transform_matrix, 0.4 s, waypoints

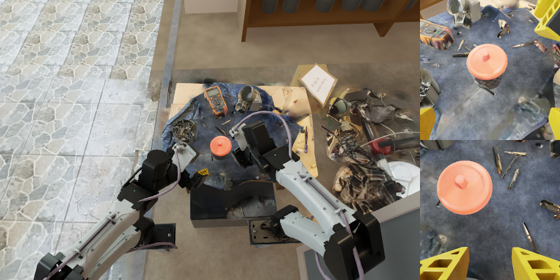R 252 -116 129, 53 21 -82, 52 -85 11, 35. L 215 50 138, 57 -66 -48, -76 -65 -1, 93. Camera -115 3 910, 47 -1 -89, -4 -100 -1
right matrix: 0.673 0.519 0.527 0.252 0.487 -0.847 0.214 -0.116 0.557 0.113 -0.823 0.129; gripper: 0.035
left matrix: 0.303 -0.761 0.574 0.215 -0.370 -0.649 -0.665 0.050 0.878 -0.011 -0.478 0.138; gripper: 0.093

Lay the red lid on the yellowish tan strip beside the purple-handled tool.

right matrix: 0.680 0.512 0.525 0.274 0.482 -0.851 0.206 -0.073 0.552 0.113 -0.826 0.114; gripper: 0.038
left matrix: 0.302 -0.761 0.574 0.215 -0.370 -0.648 -0.665 0.050 0.879 -0.011 -0.478 0.138; gripper: 0.094
